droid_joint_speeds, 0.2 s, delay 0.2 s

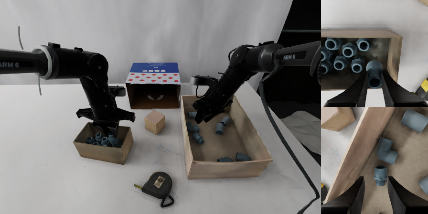R joints 4 113 -80 26 61 -33, 375 -163 99, 2 36 -93, 48 -82 -31, 32. L joints -20 103 -75 -3 64 -18, 308 128 107, 1 -3 -100, -14 -99 2, 18. Camera -33 -29 482, 77 1 -63, 1 -100 -1

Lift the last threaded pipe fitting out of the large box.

[-0.01, -0.02, 0.01, 0.02, 0.01, -0.03, 0.69, 0.00, -0.02, 0.01, 0.01, -0.02, -0.01, 1.00]
